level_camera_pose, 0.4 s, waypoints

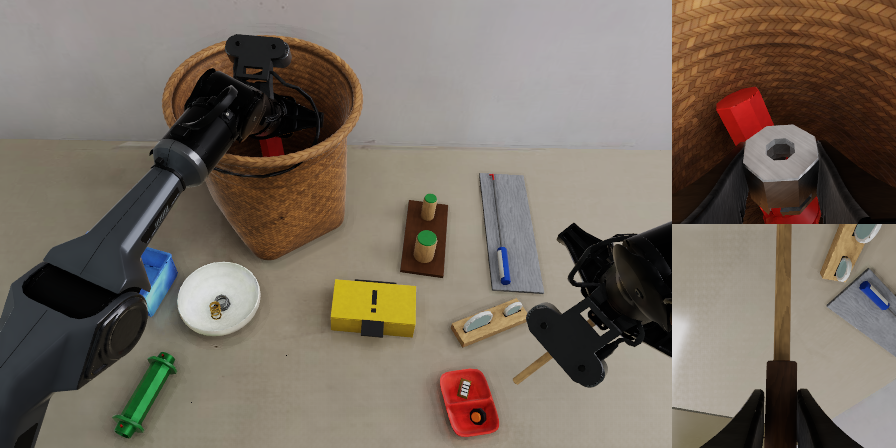R 290 515 303, 27 89 37, -57 -17 80, 15. L -91 542 636, 11 67 73, 99 0 -15, 33. Camera 723, 0 78 63, 100 0 0
R572629326527589537443483580015 L477636409511567573599500485033

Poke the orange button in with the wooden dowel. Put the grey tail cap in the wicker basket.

R572629326527589537443483580000 L477634410512566574599500485000
